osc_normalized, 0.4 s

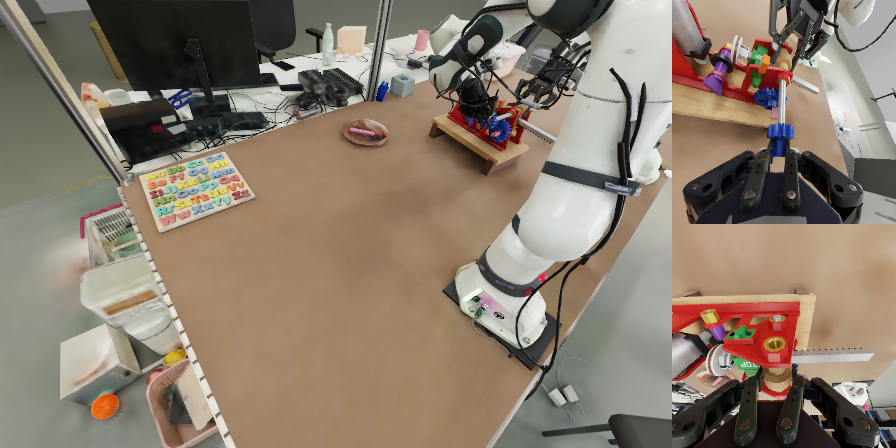R 325 -81 209, 6 50 -86, -99 11 -1, 44. L 349 113 212, -52 -48 -71, -83 8 55, 20. Camera 4 1086 669, 47 -45 -76, -62 -78 7

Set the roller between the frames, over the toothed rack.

[0.000, 0.000, 0.000, 0.000, -0.002, 0.005, 0.91, -0.012, -0.083, 0.000, -0.001, 0.109, 0.002, 1.00]
